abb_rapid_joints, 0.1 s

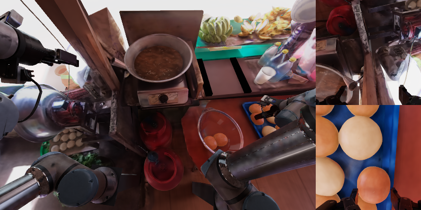R joints 42 -71 128 -151 -81 -67, 444 -537 69, 17 6 -98, -33 94 0, 58. L joints 73 -127 111 -103 -81 -15, 374 371 513, 49 1 -87, -1 100 1, 88. Camera 73 2 843, 45 9 -89, 11 -99 -5
T_ROB_R: MoveAbsJ [41.8,-70.7,128.0,-151.1,-81.2,-66.7], vmax, fine, tool0;
T_ROB_R: g_MoveTo 58.3;
T_ROB_L: MoveAbsJ [72.6,-126.8,111.4,-102.6,-80.8,-14.8], vmax, fine, tool0;
T_ROB_L: g_MoveTo 87.6;

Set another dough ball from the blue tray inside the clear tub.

T_ROB_R: MoveAbsJ [41.6,-68.5,128.3,-153.0,-80.9,-66.6], vmax, fine, tool0;
T_ROB_R: g_MoveTo 59.9;
